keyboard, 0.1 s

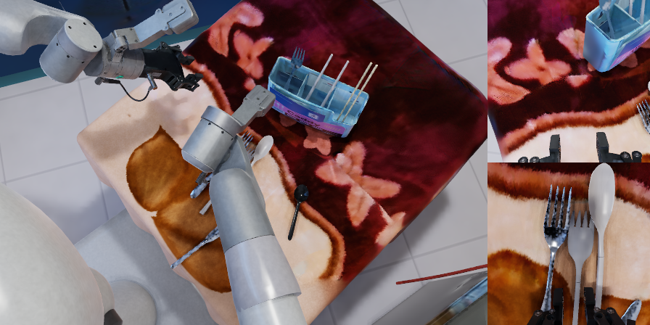R -29 963 286, 8 99 14, 85 0 -53, 18. L -99 850 442, 60 74 30, 44 0 -90, 32. Camera 1020, 0 96 29, 100 0 0

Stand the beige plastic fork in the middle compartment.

R> f1 x1
